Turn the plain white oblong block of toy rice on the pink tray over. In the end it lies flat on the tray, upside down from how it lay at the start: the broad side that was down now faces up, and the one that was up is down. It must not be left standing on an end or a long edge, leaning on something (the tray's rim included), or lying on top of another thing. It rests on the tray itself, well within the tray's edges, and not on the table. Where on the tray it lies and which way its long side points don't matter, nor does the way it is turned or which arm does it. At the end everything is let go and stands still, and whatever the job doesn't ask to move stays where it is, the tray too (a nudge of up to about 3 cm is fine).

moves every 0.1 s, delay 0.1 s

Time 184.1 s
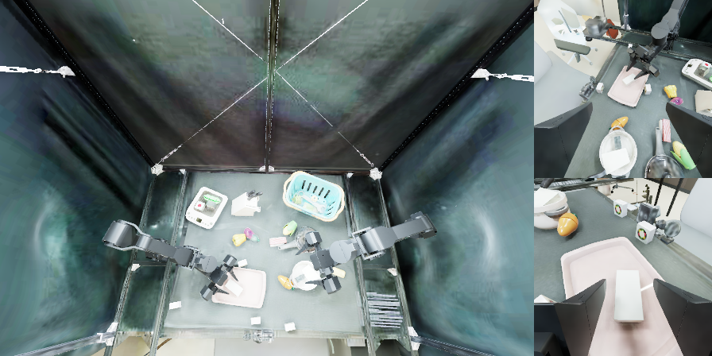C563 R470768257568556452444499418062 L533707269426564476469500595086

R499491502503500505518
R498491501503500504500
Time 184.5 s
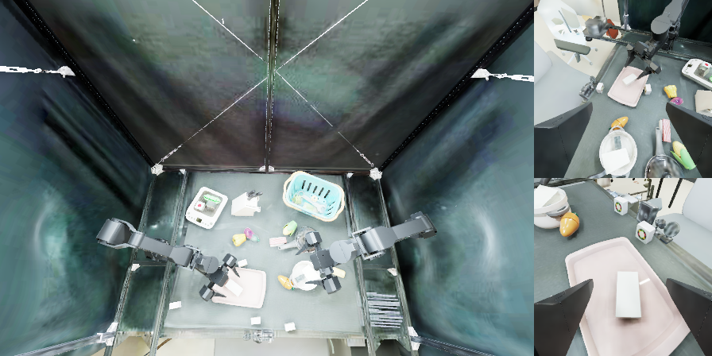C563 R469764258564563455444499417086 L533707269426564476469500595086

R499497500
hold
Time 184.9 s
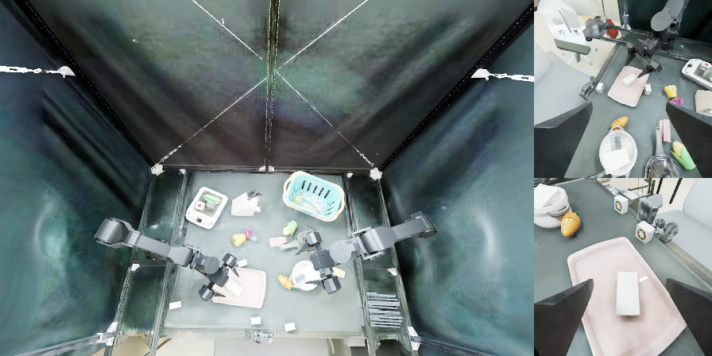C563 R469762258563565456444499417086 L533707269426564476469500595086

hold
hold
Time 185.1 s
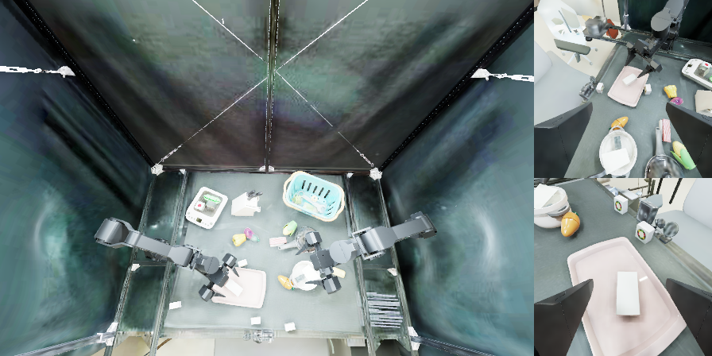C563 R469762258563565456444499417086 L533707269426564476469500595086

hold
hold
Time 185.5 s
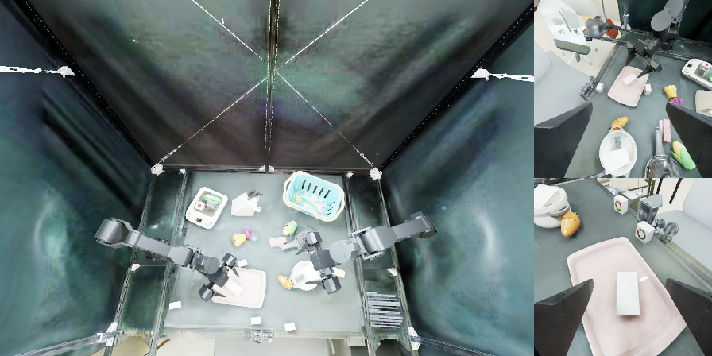C563 R469763258563565456444499417086 L533707269426564476469500595086

hold
hold
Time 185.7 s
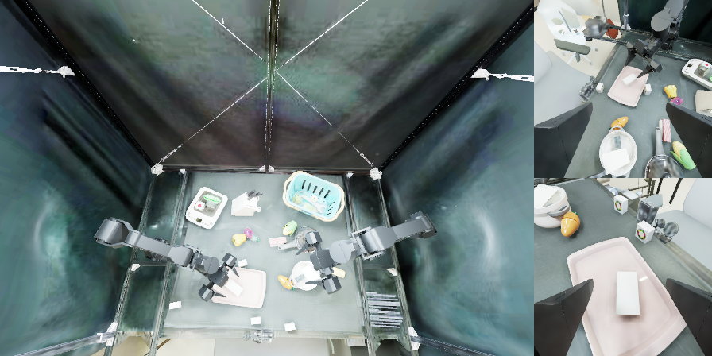C563 R469763258563565456444499417086 L533707269426564476469500595086

hold
hold
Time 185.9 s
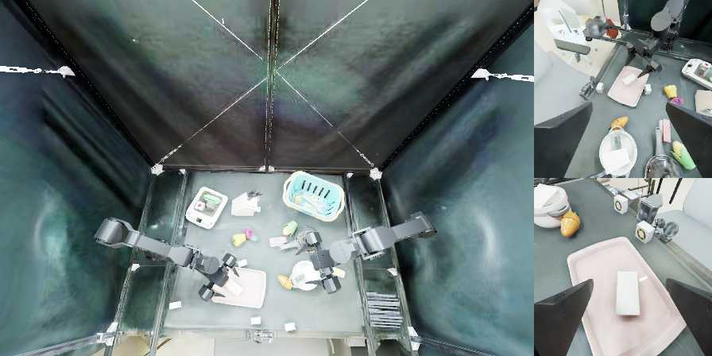C563 R469763258563565456444499417086 L533707269426564476469500595086

done
